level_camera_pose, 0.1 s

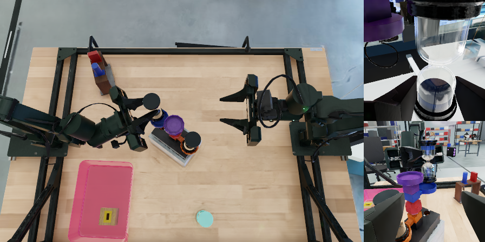R 110 650 242, -100 7 4, 4 0 100, 54. L -85 635 248, 88 -27 39, -40 2 92, 35. Camera 932, -1 95 31, 100 1 0
R528663311400507504504500600054 L479659312588473539460502592035

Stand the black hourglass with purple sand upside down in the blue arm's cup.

R528663311400507504504500600055 L480659311588473539460501591000
